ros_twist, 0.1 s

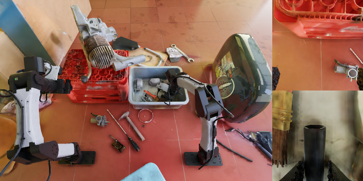R 392 -196 20, 5 11 -99, 88 -48 -1, 30. L 274 390 316, 48 -3 -88, 0 -100 3, 94. Camera -142 7 937, 54 2 -84, 1 -100 -1

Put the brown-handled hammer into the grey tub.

right_twist: {linear: {x: -0.003, y: -0.002, z: 0.016}, angular: {x: -0.03, y: 0.04, z: 0.01}}
right_gripper: {position: 0.035}
left_twist: {linear: {x: 0.000, y: 0.000, z: 0.000}, angular: {x: 0.00, y: 0.00, z: 0.00}}
left_gripper: {position: 0.094}
